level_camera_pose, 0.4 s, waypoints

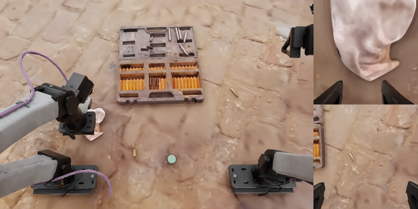R 377 422 363, -1 88 47, 100 1 -1, 90. L -242 685 234, -3 100 1, 100 3 4, 43. Camera 737, 0 90 44, 100 0 0
R594605341499588547600501499090 L439671309497600501600503504043

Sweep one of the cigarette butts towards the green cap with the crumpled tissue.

L441677310500600500600500503042
